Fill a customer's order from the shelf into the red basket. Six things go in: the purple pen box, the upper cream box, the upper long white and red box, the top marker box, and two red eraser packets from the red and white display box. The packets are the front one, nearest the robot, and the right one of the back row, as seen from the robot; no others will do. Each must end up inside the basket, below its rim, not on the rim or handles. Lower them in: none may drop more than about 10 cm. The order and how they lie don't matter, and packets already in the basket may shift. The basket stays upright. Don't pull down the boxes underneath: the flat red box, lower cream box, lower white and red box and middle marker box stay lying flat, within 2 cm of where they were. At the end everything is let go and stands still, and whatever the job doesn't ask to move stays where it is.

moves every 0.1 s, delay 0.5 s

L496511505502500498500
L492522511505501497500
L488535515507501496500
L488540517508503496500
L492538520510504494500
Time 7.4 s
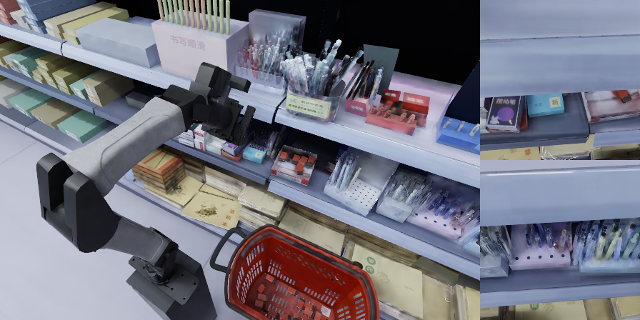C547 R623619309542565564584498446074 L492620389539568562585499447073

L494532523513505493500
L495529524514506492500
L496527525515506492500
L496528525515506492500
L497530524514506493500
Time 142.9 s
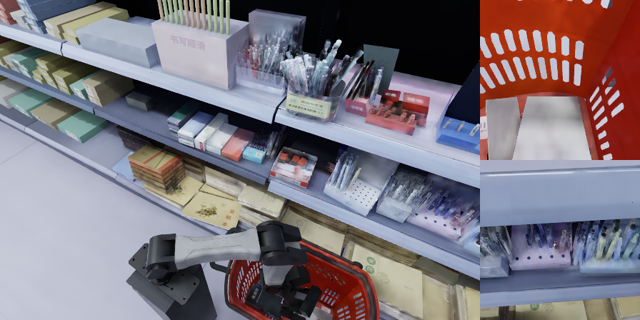C547 R623618309542565564584498446073 L551766312559569458442500419069

hold
hold
hold
hold
hold
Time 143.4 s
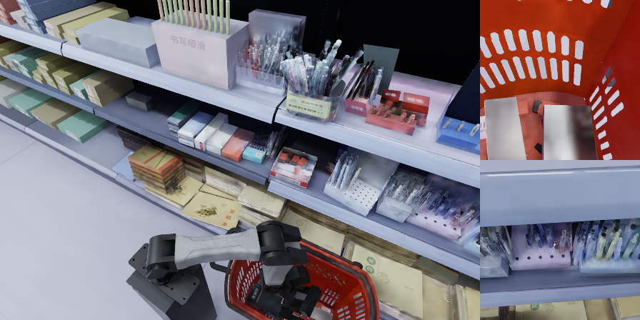C547 R623618309542565564584498446073 L551766312559569458442500419074

hold
L500485504500497500500
L499470508501494501500
L502448512502491502500
L512431516503488500500
L516422519503486499500
L512422521503485500500
L503429521503484503500
L494435520503484506500
L490442518502485508500
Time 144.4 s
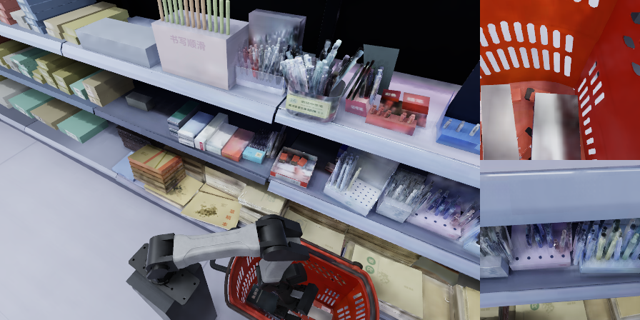C547 R623618309542565564584498446073 L545758312556573460445496416074

L489446517502485509500
L490469513501489508500
L488490508501493508500
L485508504500496508500
L483513502500497508500
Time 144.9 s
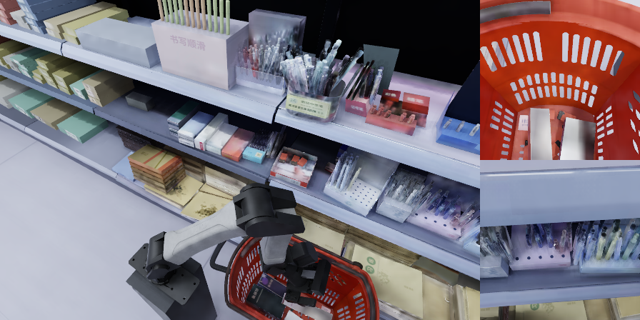C547 R623618309542565564584498446073 L550725318564572473460501409074

L488510502500498506500
L491508502500498504500
L494507502500499503500
L496506501
L496505501
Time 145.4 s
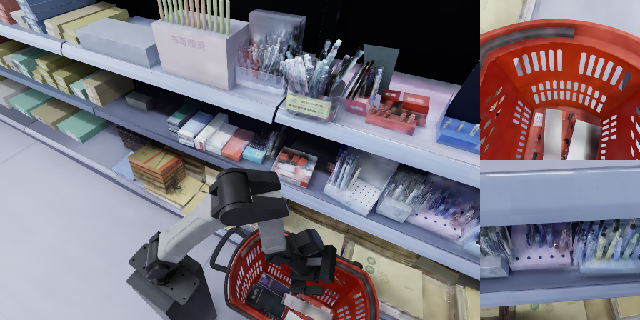C547 R623618309542565564584498446073 L550712322564574480468502405074

L497504501
L498503500
hold
hold
hold
